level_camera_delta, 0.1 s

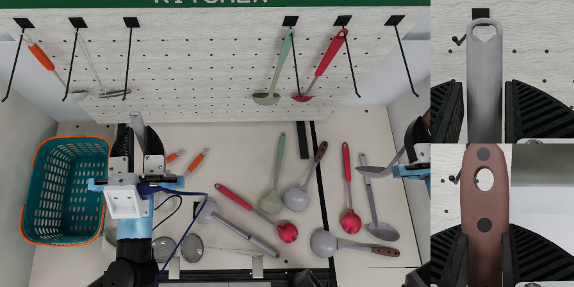R 411 492 208, -1 6 100, 100 -2 1, 18. L -136 490 185, -3 -6 100, 100 0 3, 24. Camera 1021, 1 95 32, 100 -1 0

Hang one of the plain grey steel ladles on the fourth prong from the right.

R491501504500500501482 L491503506500499500476
